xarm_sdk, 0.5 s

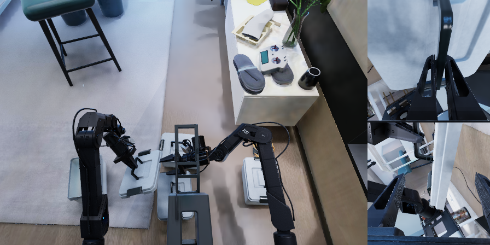R 246 90 343, -4 94 -34, -33 -34 -88, 82. L 255 235 330, -52 -52 -67, 15 -83 53, 9. Camera -119 7 1291, 53 0 -85, -3 -100 -2
right.set_servo_cartesian([245.8, 90.1, 342.6, -111.3, 18.6, -4.6])
right.set_gripper_position(750)
left.set_servo_cartesian([255.1, 235.1, 330.0, 141.8, 31.1, -11.7])
left.set_gripper_position(79)

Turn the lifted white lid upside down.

right.set_servo_cartesian([244.8, 109.0, 336.1, -111.4, 18.6, -4.5])
right.set_gripper_position(616)
left.set_servo_cartesian([255.1, 235.1, 329.9, 141.8, 31.1, -11.7])
left.set_gripper_position(0)
